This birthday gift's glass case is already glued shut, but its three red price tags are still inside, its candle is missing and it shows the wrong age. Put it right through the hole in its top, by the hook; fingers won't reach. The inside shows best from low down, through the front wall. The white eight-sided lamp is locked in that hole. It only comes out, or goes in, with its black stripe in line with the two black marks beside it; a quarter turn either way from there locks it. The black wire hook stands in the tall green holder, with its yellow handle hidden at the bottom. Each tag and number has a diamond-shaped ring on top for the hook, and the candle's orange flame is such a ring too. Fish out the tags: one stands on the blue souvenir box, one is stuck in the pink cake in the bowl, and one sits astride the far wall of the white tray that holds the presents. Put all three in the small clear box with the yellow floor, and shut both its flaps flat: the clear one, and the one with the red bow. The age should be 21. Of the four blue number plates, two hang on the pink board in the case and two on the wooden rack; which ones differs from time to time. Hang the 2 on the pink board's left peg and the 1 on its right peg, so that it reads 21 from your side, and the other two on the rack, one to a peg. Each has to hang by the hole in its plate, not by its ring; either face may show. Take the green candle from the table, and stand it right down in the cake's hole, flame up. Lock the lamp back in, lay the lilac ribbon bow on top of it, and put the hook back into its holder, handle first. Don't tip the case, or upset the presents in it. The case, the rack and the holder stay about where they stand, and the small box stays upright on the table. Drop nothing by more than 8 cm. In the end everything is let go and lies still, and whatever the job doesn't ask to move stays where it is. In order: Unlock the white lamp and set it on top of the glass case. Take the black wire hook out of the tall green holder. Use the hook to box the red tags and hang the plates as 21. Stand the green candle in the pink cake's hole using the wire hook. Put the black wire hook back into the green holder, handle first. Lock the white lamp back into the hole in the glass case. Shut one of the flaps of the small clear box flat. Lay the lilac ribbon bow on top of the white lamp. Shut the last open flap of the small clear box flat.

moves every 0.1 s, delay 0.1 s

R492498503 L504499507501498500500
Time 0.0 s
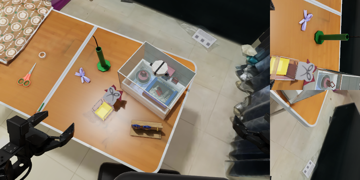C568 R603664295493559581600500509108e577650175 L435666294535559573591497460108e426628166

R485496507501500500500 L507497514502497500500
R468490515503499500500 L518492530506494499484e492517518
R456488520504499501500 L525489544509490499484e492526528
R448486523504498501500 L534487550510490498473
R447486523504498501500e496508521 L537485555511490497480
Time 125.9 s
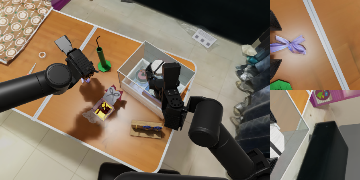C568 R524660342490546588599501511060e588649232 L437689349474591533577499564052e396604272

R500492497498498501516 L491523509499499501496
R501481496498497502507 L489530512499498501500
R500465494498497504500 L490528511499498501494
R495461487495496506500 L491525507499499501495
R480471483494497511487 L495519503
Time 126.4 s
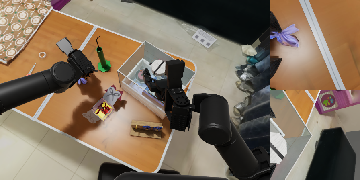C568 R522654337482553583598507517077e587649233 L433701355472591532575500566048e400607275

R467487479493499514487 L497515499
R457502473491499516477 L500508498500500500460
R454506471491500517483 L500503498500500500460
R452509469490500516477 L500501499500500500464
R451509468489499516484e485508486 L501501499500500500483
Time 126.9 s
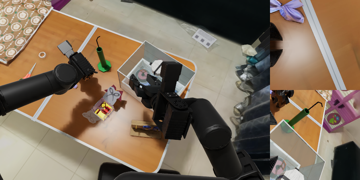C568 R503651323466558574593535515052e576653230 L432705355472591532575500566011e401609275

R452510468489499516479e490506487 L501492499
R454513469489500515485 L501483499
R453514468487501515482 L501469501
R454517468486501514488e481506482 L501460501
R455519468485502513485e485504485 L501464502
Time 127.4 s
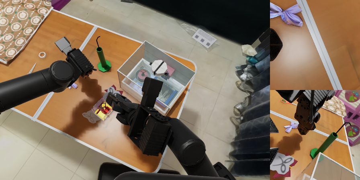C568 R479657307449561561578562504024e565658220 L432697355472591531575501566000e399606275

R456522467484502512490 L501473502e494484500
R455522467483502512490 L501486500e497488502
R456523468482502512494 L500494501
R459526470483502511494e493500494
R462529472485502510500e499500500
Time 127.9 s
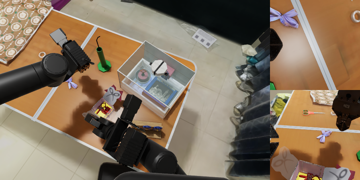C568 R456667290437564543562576479007e555659211 L432688355472591532575500566000e397601274

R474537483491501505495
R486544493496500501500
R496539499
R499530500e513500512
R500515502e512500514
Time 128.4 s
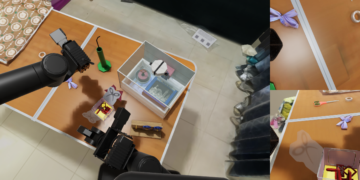C568 R445685283432564536555577468000e556659210 L432688355472591532575500566000e397601274

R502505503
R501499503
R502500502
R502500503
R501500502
